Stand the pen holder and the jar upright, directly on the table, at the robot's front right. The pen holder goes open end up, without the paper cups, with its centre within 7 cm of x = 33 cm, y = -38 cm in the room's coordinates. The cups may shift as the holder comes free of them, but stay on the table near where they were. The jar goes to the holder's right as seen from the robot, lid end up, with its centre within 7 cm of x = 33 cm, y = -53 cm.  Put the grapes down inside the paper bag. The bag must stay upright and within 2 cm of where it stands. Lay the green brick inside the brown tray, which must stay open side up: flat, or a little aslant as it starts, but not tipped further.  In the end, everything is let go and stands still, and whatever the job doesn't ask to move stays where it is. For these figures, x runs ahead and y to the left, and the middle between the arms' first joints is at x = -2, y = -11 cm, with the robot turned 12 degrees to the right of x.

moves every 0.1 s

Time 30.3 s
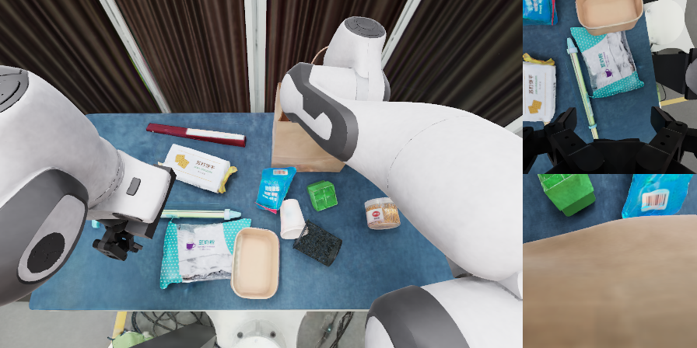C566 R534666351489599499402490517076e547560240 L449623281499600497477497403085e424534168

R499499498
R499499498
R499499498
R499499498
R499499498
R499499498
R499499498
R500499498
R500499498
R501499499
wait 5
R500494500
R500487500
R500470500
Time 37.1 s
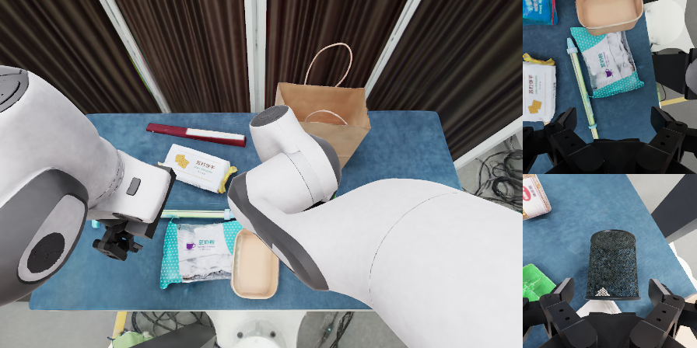C566 R531670288533587463451482414085e542542221 L449623281499600497477497403085e424534168

R501497498
R501497497
R501498497
R501498497
R501498497
R501498497
R501498497
R501498497
R500498498
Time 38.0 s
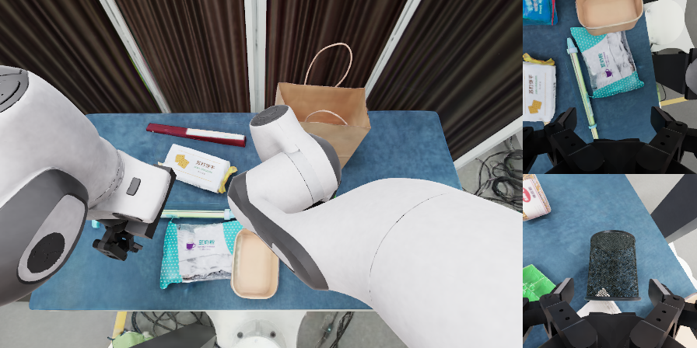C566 R531670288533587463451482415085e542542221 L449623281499600497477497403085e424534168

R500498498
R500498499
R500498499
R500498499
R501502497
R502506495
R505514492
R508522489
R509527490
R510529491
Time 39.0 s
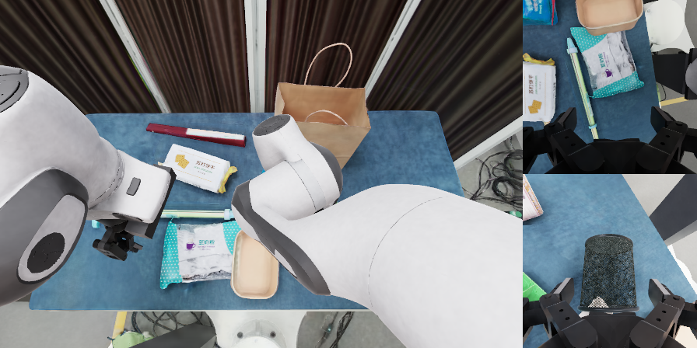C566 R533674284534586462451482415085e542542221 L449623281499600497477497403085e424534168

R508527493
R507526496
R505523498
R504522500
R504521501
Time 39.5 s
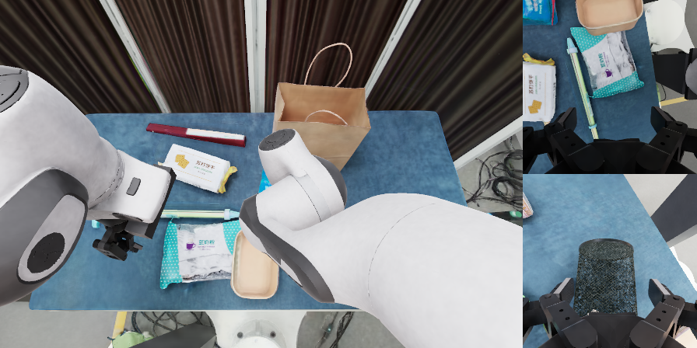C566 R536679281534586462451482415085e542542221 L449623281499600497477497403085e424534168

R504521502
R504521502
R503521501
R503521501
R503521501
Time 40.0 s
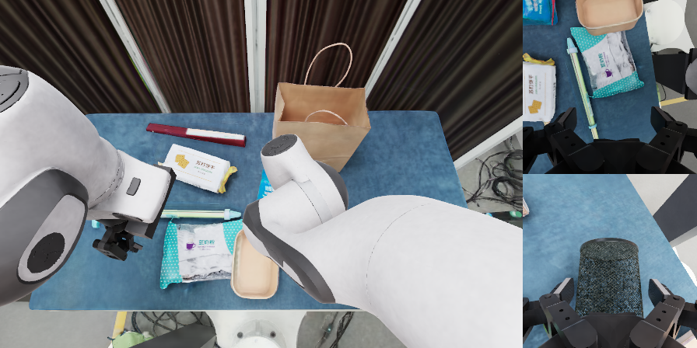C566 R537681280534586463451482415085e542543222 L449623281499600497477497403085e424534168

R502519502
R502516504
R501514505
R501513505
R501513506
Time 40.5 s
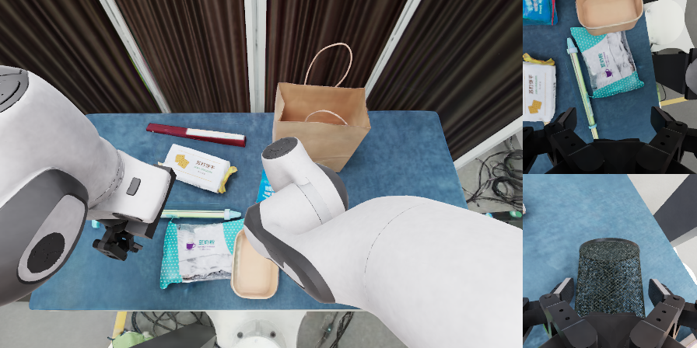C566 R537683280534586463451482415085e542543223 L449623281499600497477497403085e424534168

R501513505
R501512504
R501509503
R500505502500500501460
R499500503500500501460
